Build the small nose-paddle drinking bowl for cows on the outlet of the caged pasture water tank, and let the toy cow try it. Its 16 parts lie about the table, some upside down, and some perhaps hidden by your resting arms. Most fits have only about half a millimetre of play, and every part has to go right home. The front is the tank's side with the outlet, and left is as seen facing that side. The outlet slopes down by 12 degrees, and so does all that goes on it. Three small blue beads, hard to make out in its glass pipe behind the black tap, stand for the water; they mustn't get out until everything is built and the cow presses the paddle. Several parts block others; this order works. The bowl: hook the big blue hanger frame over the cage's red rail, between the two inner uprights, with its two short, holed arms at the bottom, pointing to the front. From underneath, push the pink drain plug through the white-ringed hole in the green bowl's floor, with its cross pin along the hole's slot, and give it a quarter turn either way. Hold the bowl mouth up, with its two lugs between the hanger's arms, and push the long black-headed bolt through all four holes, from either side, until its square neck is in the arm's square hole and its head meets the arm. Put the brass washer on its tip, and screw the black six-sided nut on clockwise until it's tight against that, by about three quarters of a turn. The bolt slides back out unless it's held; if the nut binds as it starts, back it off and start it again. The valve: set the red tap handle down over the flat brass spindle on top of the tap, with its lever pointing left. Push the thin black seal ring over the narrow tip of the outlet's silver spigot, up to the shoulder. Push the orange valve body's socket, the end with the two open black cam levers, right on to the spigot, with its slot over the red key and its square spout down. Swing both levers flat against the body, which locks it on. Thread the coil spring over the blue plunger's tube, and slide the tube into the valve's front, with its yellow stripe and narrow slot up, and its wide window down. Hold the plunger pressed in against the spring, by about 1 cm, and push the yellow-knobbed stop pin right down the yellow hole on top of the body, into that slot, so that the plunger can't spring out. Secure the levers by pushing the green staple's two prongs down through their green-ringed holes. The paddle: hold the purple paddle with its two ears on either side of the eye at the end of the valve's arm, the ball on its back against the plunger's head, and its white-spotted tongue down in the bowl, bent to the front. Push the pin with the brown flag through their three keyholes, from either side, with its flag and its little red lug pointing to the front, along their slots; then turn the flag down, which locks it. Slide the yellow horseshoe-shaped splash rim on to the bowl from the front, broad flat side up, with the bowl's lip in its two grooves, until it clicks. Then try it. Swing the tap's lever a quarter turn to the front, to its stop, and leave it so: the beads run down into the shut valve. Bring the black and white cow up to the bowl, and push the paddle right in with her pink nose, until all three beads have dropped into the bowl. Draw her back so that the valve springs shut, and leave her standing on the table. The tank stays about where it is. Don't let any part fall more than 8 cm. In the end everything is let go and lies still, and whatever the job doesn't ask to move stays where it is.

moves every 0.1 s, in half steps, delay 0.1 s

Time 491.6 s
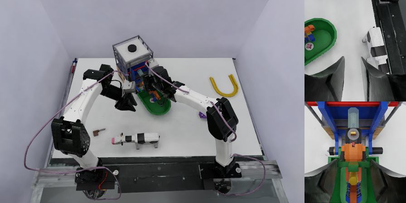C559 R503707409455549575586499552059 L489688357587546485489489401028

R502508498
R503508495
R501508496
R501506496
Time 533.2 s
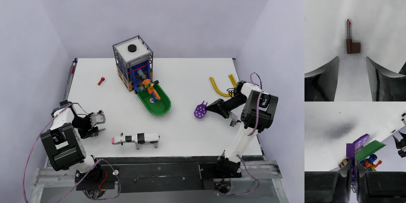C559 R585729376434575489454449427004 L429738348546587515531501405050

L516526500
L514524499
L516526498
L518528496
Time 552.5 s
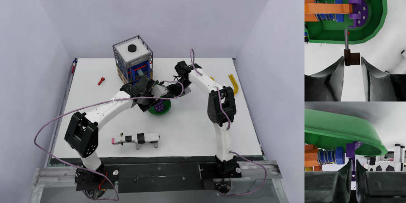C559 R523721387449586489551519416004 L502712373537586537551514415030

R500494500
R500494500
R500494500
R500494500
R500494500
R500494500
R500494500
R500496500
R500496500
R500496500
R497496505
R495498507
R494500510
R494504511
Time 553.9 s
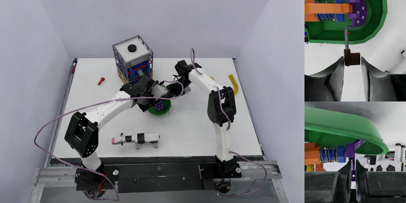C559 R523720388449585489551520416004 L502712373537586537551514415030

R494510510
R492514512
R492518510
R492518510
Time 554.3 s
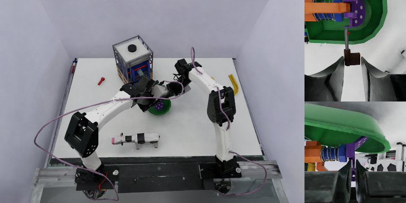C559 R523719388449586489551520416004 L502712373537586537551514415030

R493516508
R493514508
R495514507
R495516507
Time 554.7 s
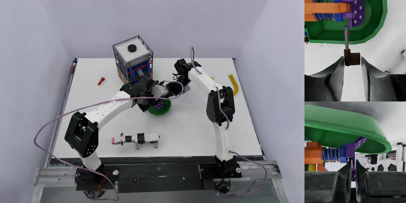C559 R522720389449586489551519416004 L502712373537586537551514415030

R495514505
R497510505
R497502505
hold
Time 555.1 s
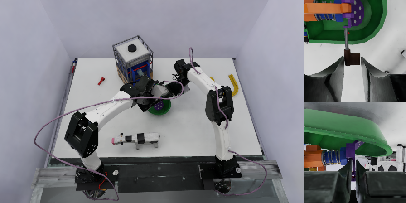C559 R522721389450586488551519416004 L502712373537586537551514415030

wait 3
R498502498
hold
R496502499
R496502501
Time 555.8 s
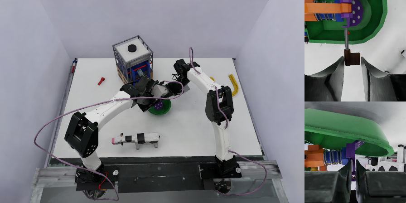C559 R522722390450586489551519416004 L502712373537586537551514415030

R498502500
hold
hold
hold
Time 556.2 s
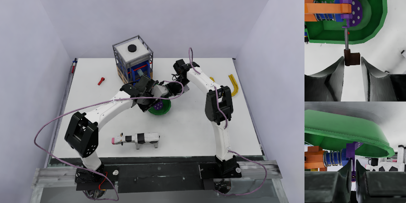C559 R521722390450586489551519416004 L502712373537586537551514415030

hold
R500496500
R502496502
R504494501
R504494501
R504498499
R503498497
R503500497
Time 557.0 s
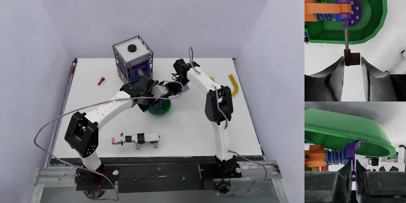C559 R521721390449586489551520416004 L502712373537586537551514415030

R505500497
R503500497
R503500497
hold
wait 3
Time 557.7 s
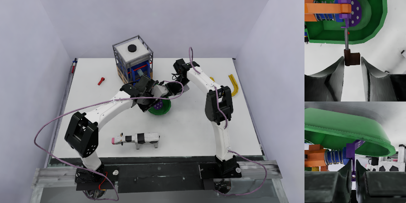C559 R521721390449585489551519416004 L502712373537586537551514415030

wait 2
R502500500
R502502500498500502496
R502502498
R503502497
R503504497
R503504497
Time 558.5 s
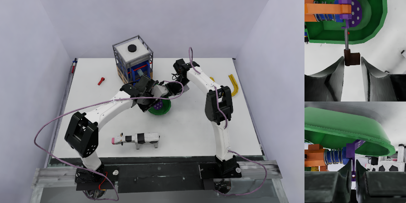C559 R521721390449585488551519416004 L502712373537586537551514415030

R503504497
R505504497
R505504497
R505504497
R503504497
R503502497
hold
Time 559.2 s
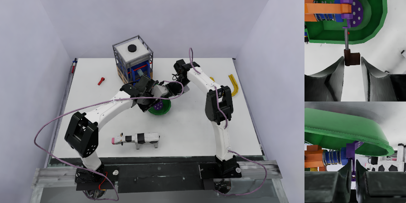C559 R522722389449585487551518416004 L502712373537586537551514415030

hold
R501496504
R499494504
R499494504
R499494504
R497494505
R495492505
R493492506
R493490506
R493490508
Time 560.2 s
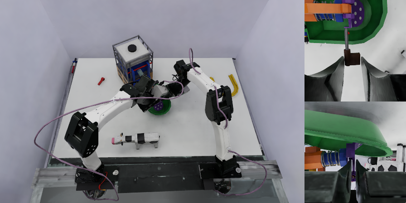C559 R522722389449585487551518416004 L502712373537586537551514415030

R493492506
R495494503
R494498501
R494498501
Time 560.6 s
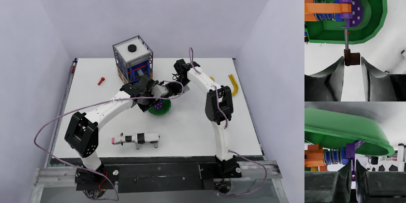C559 R521721390448585488551519416004 L502712373537586537551514415030

R496498501
hold
R497504497
R498506498
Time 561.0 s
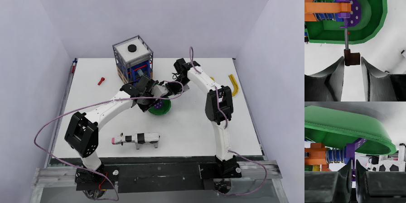C559 R521720390448585489551520416004 L502712373537586537551514415030

R498506498
R500506500
hold
hold
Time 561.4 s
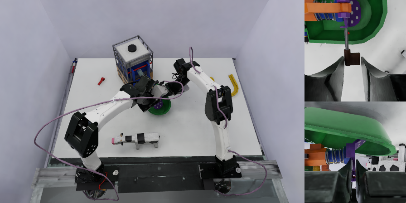C559 R521721391448585488551520416004 L502712373537586537551514415030

hold
R500502498
R502504498
R501506496
R501506496
R503508493500500498496
R502510491
R502510491
R503508493
R501506496
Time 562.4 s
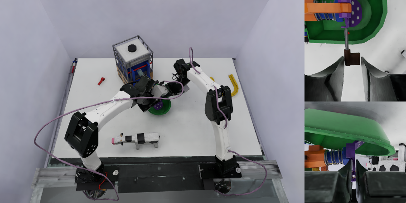C559 R521721390448585487550518416004 L502712373537586537551514415030

R501504496
R501502496
hold
R500494500
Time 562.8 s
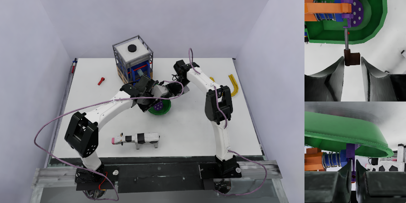C559 R522723389449585486551517415004 L502712373537586537551514415030

R498490502
R498490502
R500490500
R500490500
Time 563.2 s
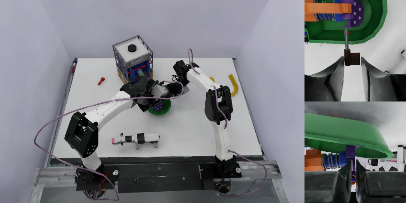C559 R522723389449585487551517416004 L502712373536586537551514415030

R500490500
R500492500
R500496500
hold
hold
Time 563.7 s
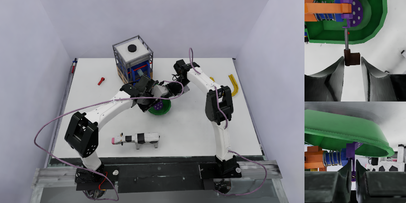C559 R521722390449585488551519416004 L502712373536586537551514415030

hold
R500500500
hold
R500498500
R500496500
R500496500
R500496500
R498496502
R498498502
R498498502
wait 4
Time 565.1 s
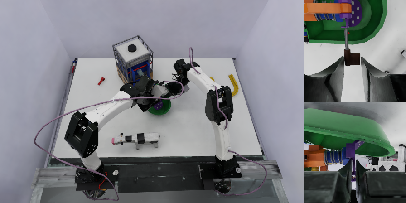C559 R521721390449585489551519416004 L502712373536586537551514415030

hold
R500504498
R500504500
R500504498
R500506498
R500506498
R500506500
R500506498
R502506498
R502506498
R502506498
R502506498
R502506498
R502506498
R502506498
R502504498
hold
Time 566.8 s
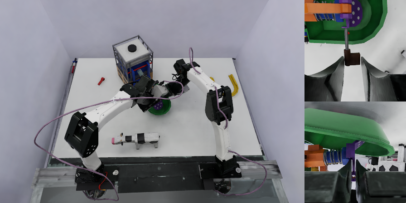C559 R521721390449585488551519416004 L502712373536586537551514415030

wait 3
L504500501
L509500504500500502490
L512498508
L517498511
L519490512502502502490
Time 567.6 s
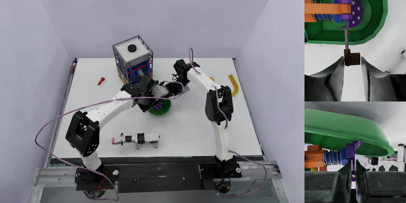C559 R521722390449585488551518416004 L503714374536586535551514415030

L519488510
L516486509
L514490507
L511490506
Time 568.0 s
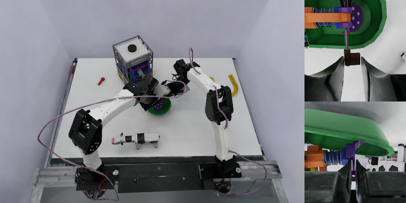C559 R521722390449585488551518416004 L505713375536586535550514414030

L510490506
L509490504
L507490505
L509488504
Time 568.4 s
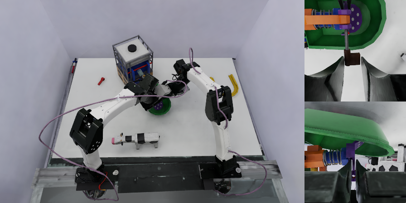C559 R521722390449585488551518416004 L505714375536587535550514414030

L507488505
L507488505
L507490505
L508492507
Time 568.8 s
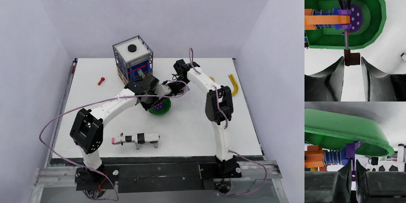C559 R521722390449585488551518416004 L505713375535587535550515414030

L508494507
L503498505
hold
hold
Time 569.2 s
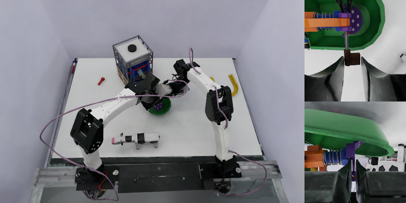C559 R521722390449585488551518416004 L506712375536586536550515414030

hold
L503500503
L505498505
L508498507
L510496508
L512496508
L512496508
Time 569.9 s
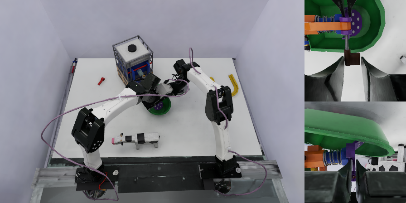C559 R521722390449585488551519416004 L507712377536586536550515415030

L512496508
L514496507
L518496508
L521496512
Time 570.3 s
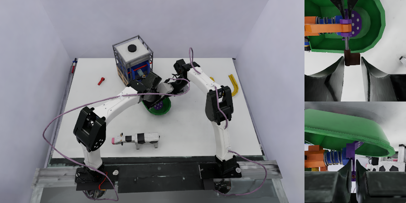C559 R521722390449585489550519416004 L508712377534587535550514415030

L523498513
L526498517
L529498518505502495490
L533498521505502495490
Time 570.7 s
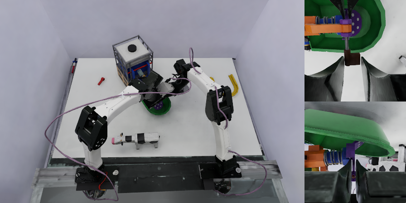C559 R522722390449585489550519416004 L508712377532588534551514415030

L536498523507502494490
L531498520505502495490
L523496511503502495490
L523494511505502493490
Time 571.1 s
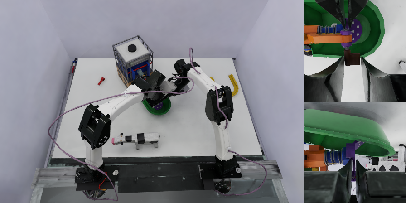C559 R521721390448585488550519416004 L512712379534587535550515415030

L525492511505502493490
L527490512506504490490
L527490512507504492490
L527490512507504492490
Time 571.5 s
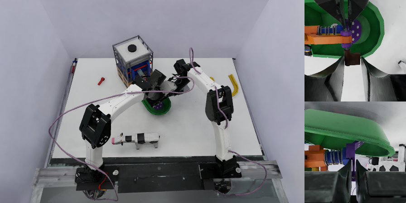C559 R522721390448585489550519416004 L512712379534587535551514415030

L527490512507504492490
L527490512506504490490
L527490512508504490490
L527490512508504490490
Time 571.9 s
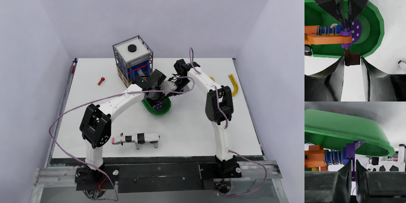C559 R522721390448585489550519416004 L512712379534588534550514415030

L525490513508504490490
L523490509507504492490
L513488505505502493490
L513488505505502493490
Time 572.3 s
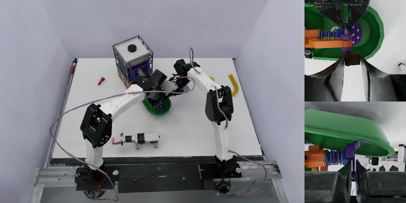C559 R522722390449585489550519416004 L513712380535587536550515415030

L513490505505502493490
L513490505505502493490
L513490505505502493490
L513490505503502495490
L513490505503502495490
L513490505503502495490
L511490506503502495490
L511490506503502495490
L511490506503502495490
L511490506503502495490
L511490506503502495490
L511490506503502495490
L511490506503502495490
R500500500500500498514 L511490506503502495490
R500500500500500498508 L511490506503502495490
R500500500500500498506 L511490504503502495490
R500500508 L506498501
R505498511 L504498501
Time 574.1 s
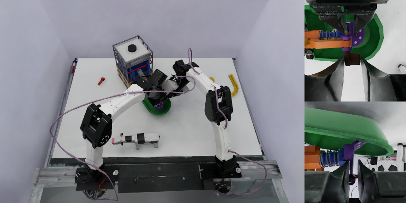C559 R521722388449585487552517416012 L514712381536586536550515415030

R505498511 L504498501
R505498511 L506498501
R511488514 L504498501
R517478513 L504498501
R521466514 L504498501
R527458512 L504498501
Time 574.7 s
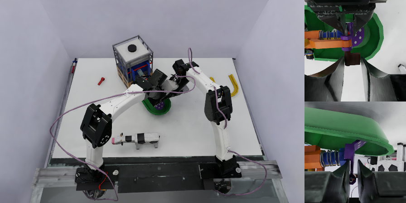C559 R521720389450585486552517416012 L514712381536586536550515415030

R536450515 L504498501
R541448511 L504498501
R534462505 L504498501
R524478499 L504498501
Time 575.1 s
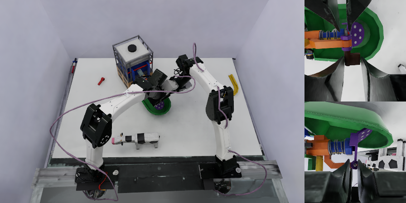C559 R525713392449585489551520416012 L514712381536586536550515415030

R515494495 L504498501
R511498495 L504498501
R510498500 L504498501
R509496502 L504498501
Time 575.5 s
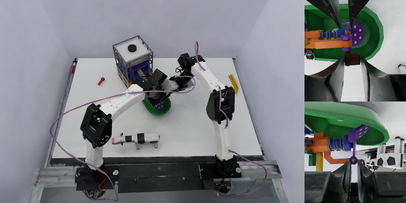C559 R526712391450586488551518416012 L514712381536586536550515415030

R509496502 L504498501
R507496505 L504498501
R505498503 L504498501
L504498501
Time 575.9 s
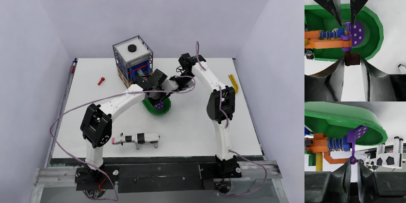C559 R527712391450586488551518416012 L514712381536586536550515415030

L504498501
L504498501
L504498501
R526504507510498498504 L505498503511498502490
R556510514518496496500 L507498503519496504490
R584516518525494492500 L505498505528494508490
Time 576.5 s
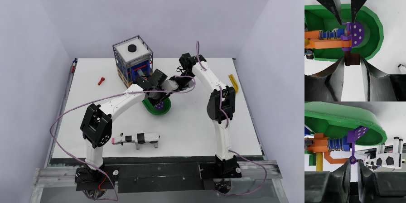C559 R529714391450586487552517416015 L514712381535586538550517415030

R569502517525494494500 L505496505526494507490
R568486522534492495505 L505494505528496506490
R566482520538488494505 L503494505529498510490
R580492519539486489500 L503496503533498511490
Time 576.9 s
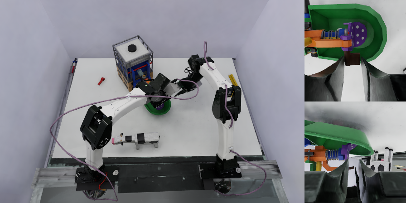C559 R541717394453588493554523419019 L514712381529583547550528418030

R565492516531490491500 L503494505526498508490
R570496521532490489505 L503494505529500510490
R570498521536490488505 L503496503529500512490
R582500521538488485500 L503496503534500515490
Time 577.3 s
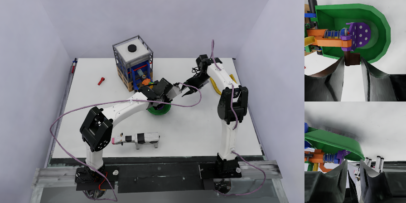C559 R551720396457590501558529424024 L514713381523580556548540422030

R566492520534492488500 L503494503527500510490
R569490526536490486500 L501496504527500510490
R571494525537490484500 L503496503529502510490
R581498525539488481500 L501496504534500513490
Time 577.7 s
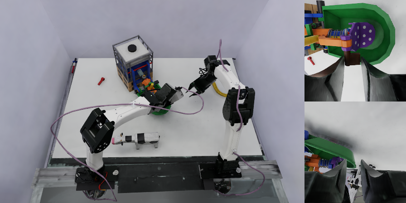C559 R562721398462592510563534430024 L515713381518574565545552428030

R596498528540490479508 L501498504534500517490
R600496533544490476508 L501498504536500516490
R593496533543490474506 L498498502534500517490
R591496533543488472505 L498498502534500517490
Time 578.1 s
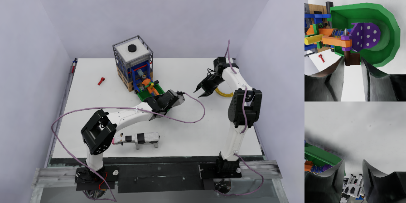C559 R577724400469593521567537436032 L515713381512565575540566437030

R592494537543488470505 L497498503535500519490
R590494537541490471500 L496498501533500519490
R594494536540490467500 L496500501535498521490
R596494536539490465500 L496500501535498521490
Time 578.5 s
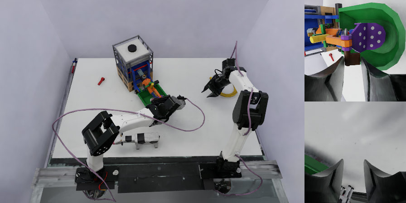C559 R590727402478592532574537444036 L515713381508554584534577447030

R592490535538490467500 L496502501533498521490
R596488536537492465507 L496502501533498521490
R598486538536492461507 L496502501534498523490
R592484537534494462505 L494502501531498522490
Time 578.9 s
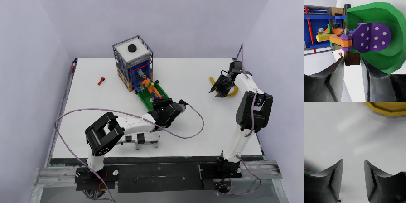C559 R603730405488590541581533451042 L515714381503541591527587460030

R595482538536494459500 L492502500522498518490
R598482538536494459500 L491500498513498513490
R594480536534494460500 L491500496507500511490
R601478539534496458500 L491502496502500510490
